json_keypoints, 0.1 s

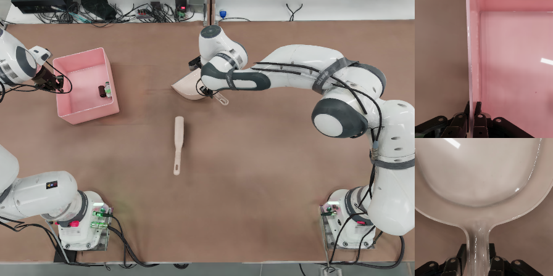R 494 -6 73, -7 -5 -100, 62 -79 0, 29. L 517 707 70, 2 -6 -100, 28 -96 6, 4. Camera -94 21 1044, 36 1 -93, 0 -100 -1
{"right": {"points": [502.7, 0.8, 192.8, 479.0, 13.7, 73.2, 509.6, -25.1, 73.2]}, "left": {"points": [515.5, 713.5, 189.9, 520.7, 695.4, 70.8, 514.2, 718.0, 69.4]}}

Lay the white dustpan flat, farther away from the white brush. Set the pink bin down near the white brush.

{"right": {"points": [502.6, 0.6, 192.9, 488.0, 2.0, 73.4, 500.4, -13.8, 73.4]}, "left": {"points": [514.8, 714.3, 187.9, 518.6, 698.1, 68.6, 513.0, 717.6, 67.6]}}
